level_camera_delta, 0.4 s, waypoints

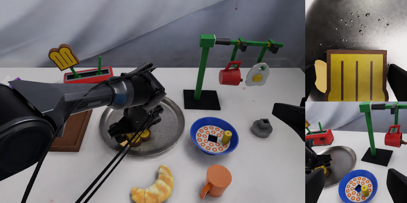R 246 254 253, -48 33 82, 88 24 42, 75. L -63 477 383, -21 94 26, 81 2 58, 87. Camera 497, -1 68 73, 100 1 0

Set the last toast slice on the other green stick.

R500500500500499500501 L501502505501500499499
